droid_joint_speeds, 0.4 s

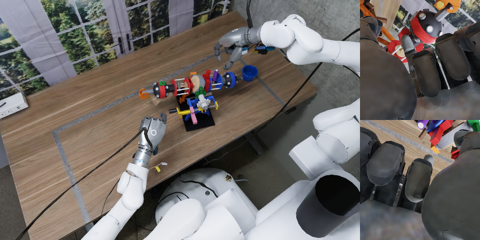R joints -26 -87 -10 -148 9 -48 52, 462 -212 347, -2 8 -100, -98 21 4, 36, tips -61 -131 237, -58 -177 237, -24 -130 145, -1 -129 144, 15 -131 138. L joints 14 83 92 -131 62 26 37, 454 84 192, 68 -32 -66, 52 -44 74, 37, tips -57 146 222, -58 192 222, -26 152 124, -7 162 127, 13 158 114. Camera -15 290 1093, 42 -27 -87, -54 -84 0

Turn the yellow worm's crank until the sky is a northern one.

[-1.16, 0.63, 1.16, 0.01, -0.69, 0.48, 0.53, 0.59, 0.000, 0.000, 0.000, 0.000, 0.000, 0.000, 0.000, 0.000, 0.000, 0.000, 0.000, 0.000, 0.000, 0.000, 0.000, 0.11, -0.08, -0.24, 0.05, -0.37, -0.27, -0.01, 0.58, 0.000, 0.000, 0.000, 0.000, 0.000, 0.000, 0.000, 0.000, 0.000, 0.000, 0.000, 0.000, 0.000, 0.000, 0.000]
